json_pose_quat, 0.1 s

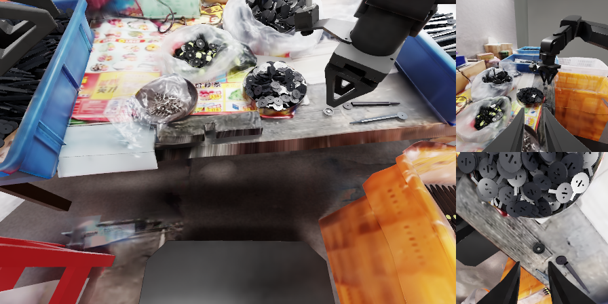R 466 -152 51, 2 2 -100, 81 -58 0, 31. L 427 207 190, 30 -95 1, -95 -30 0, 21. Base. Camera 216 26 292, 50 1 -87, 1 -100 0
{"right": {"position": [0.466, -0.152, 0.051], "rotation": [0.005, -0.889, -0.458, -0.011], "gripper": 0.031}, "left": {"position": [0.427, 0.207, 0.190], "rotation": [0.417, 0.568, -0.418, 0.573], "gripper": 0.021}, "base": [0.000, 0.000, 0.000]}

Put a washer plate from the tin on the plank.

{"right": {"position": [0.487, -0.139, 0.069], "rotation": [0.021, -0.910, -0.414, -0.021]}, "left": {"gripper": 0.022}}
